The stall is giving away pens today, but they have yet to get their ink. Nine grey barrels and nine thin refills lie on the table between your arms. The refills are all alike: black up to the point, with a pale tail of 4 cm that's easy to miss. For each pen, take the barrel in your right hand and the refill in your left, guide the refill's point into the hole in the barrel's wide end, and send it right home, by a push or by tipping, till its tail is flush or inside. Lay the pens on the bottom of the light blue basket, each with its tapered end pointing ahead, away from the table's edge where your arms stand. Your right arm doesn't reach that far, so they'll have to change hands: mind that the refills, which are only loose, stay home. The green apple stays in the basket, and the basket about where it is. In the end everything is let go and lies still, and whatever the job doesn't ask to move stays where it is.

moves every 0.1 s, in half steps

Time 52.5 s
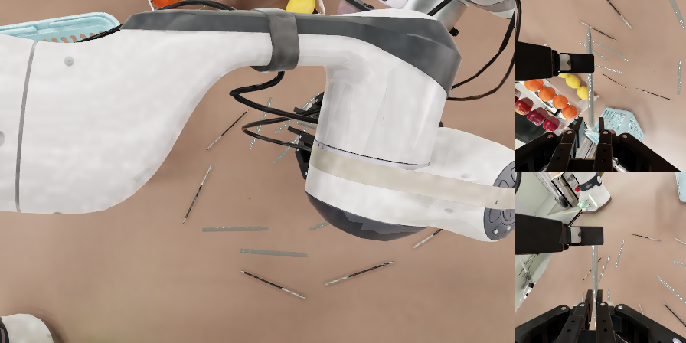C566 R512664333448565445468545584008e614563287 L495652334452565559462545419025e419565277

R466476502
R475484502
R483490503
R490498502
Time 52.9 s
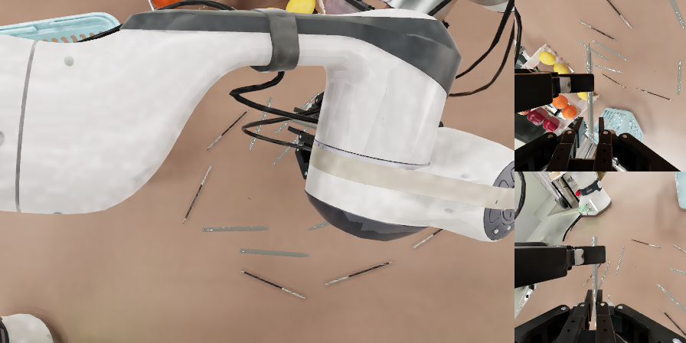C566 R509661333448565445468544584008e613563287 L495652334452565559462545419025e419565277

R494502504
R497504503
R497504503
R497504503
R497504503
R497506503
R497506503
R497506503
R498506504
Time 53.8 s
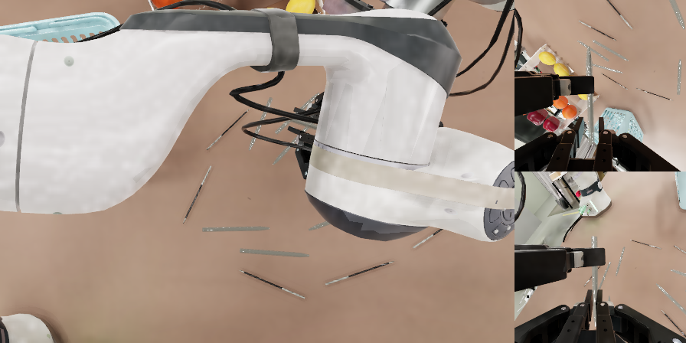C566 R508661333448565445468545583008e612563287 L495652334452565559462545419025e419565277

R498504504
hold
hold
hold
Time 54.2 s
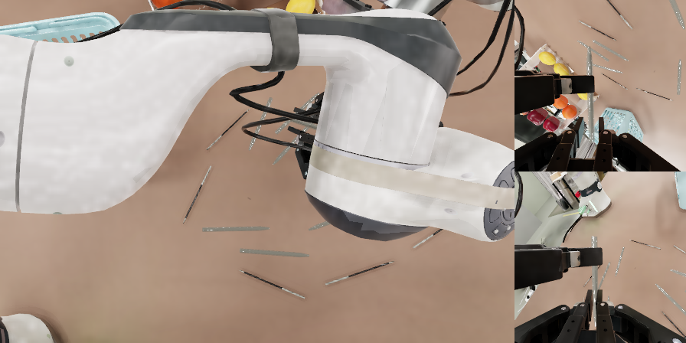C566 R508662334447565445468545583008e612564288 L495652334452565559462545419025e419565277

hold
hold
L500500500500500500475
L500498500500500500475
